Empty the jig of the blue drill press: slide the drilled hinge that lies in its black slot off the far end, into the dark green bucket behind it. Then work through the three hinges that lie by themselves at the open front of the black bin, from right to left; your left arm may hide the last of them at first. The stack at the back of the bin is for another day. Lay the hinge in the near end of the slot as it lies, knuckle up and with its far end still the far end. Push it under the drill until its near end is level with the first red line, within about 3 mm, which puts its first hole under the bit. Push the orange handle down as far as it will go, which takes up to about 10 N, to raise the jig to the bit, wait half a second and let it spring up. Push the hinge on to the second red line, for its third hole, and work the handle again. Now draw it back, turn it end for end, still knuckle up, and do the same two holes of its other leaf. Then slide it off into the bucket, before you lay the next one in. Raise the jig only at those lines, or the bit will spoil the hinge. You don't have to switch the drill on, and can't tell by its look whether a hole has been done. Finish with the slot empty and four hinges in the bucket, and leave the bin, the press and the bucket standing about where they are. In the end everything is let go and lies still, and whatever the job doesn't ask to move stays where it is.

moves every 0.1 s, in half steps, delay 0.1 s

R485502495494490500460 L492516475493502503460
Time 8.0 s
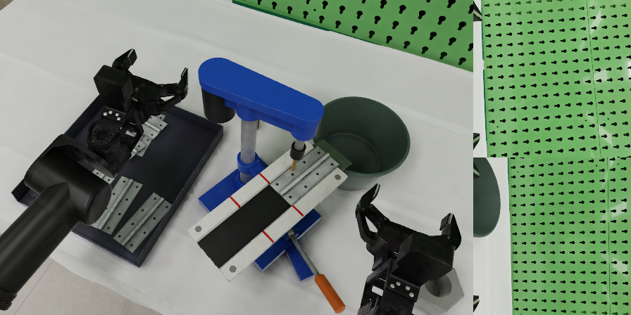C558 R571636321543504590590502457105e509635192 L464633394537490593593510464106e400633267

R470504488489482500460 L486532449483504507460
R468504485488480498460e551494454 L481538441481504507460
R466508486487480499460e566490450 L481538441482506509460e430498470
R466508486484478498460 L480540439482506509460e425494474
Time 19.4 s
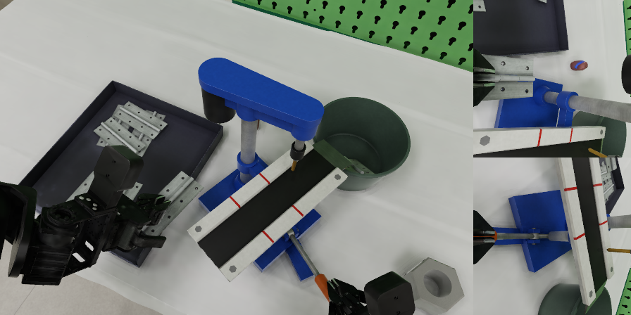C558 R539663288470564570592500539000e550615165 L468650320544571555578499438008e392636247

L566458487504508499493
L552474484501508497493e520496533
L546492480501508497493
L547504473504510499493
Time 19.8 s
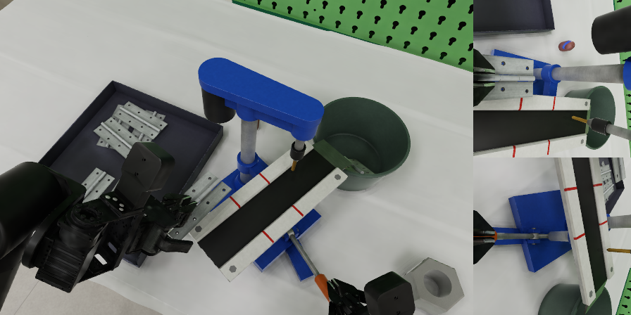C558 R539663288470564570592500539000e550615165 L480644316548570553575499433008e398636255

L549504465502512499493e487494522
L525500481502506499493e480492530
L517500489503504501493
L521502487503504501493
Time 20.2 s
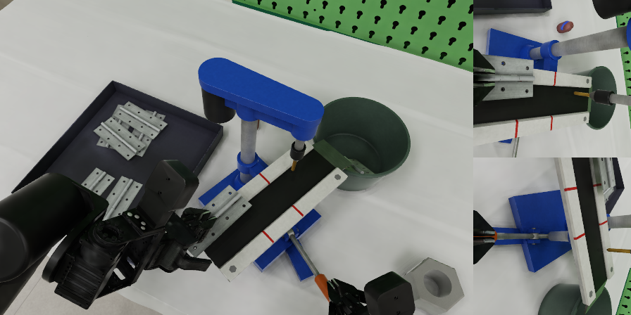C558 R539663288470564570592500539000e550615165 L487646311551570550570499429008e396635259

L526500485502506499493e486490529
L523498487e476486538
L511500496504502500493
L511498496502504499493
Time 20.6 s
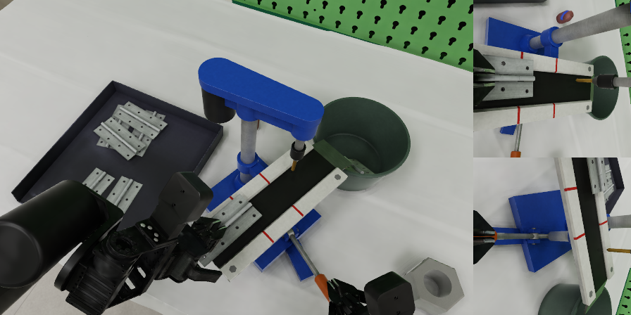C558 R539663288470564570592500539000e550615165 L492647307552570548568500427008e394633263

L511498496
L511498496e484488530
L512496493501502497493e483486533
L506498500
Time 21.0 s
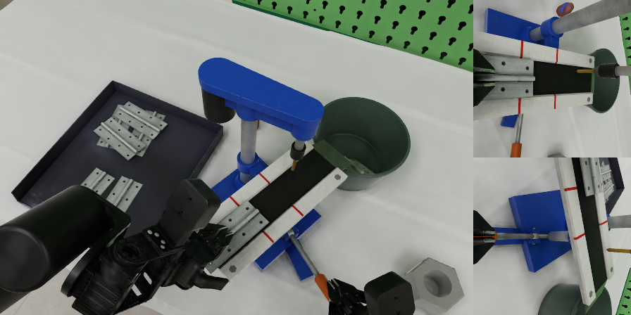C558 R539663288470564570592500539000e550615165 L494648305554570547567499425008e393632265

L504494505
L502494506
L502492506
L501494504
L501494504
L501494504
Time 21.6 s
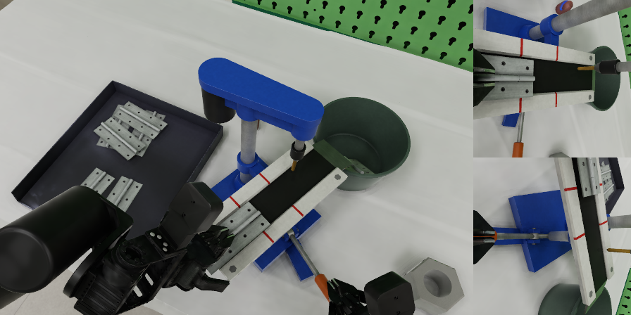C558 R539663288470564570592500539000e550615165 L495648305554570547566500425008e392632267

L501494504
L501496502
hold
hold
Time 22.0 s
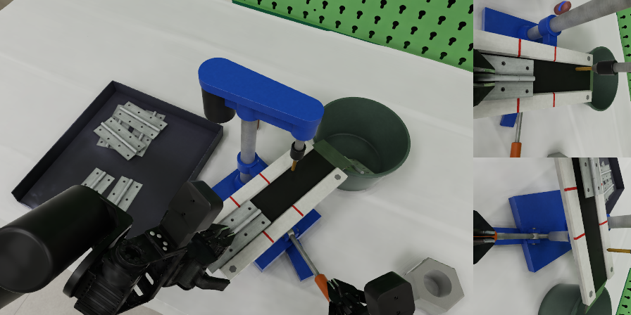C558 R539663288470564570592500539000e550615165 L495647305554569547566500425008e392632267

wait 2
L500512504
L499524509
L498526505
L501520502
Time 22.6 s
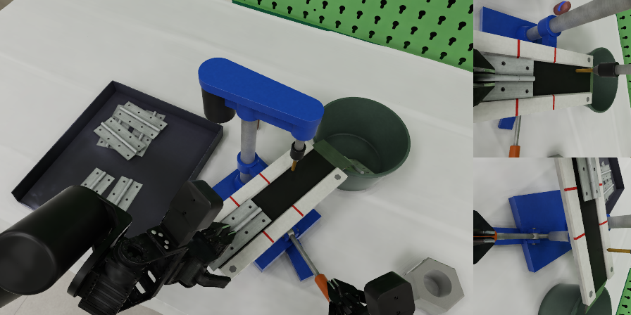C558 R539663288470564570592500539000e550615165 L495650306554569548566500425008e391631268

L512510508
L520504518
L539496534
L552496544
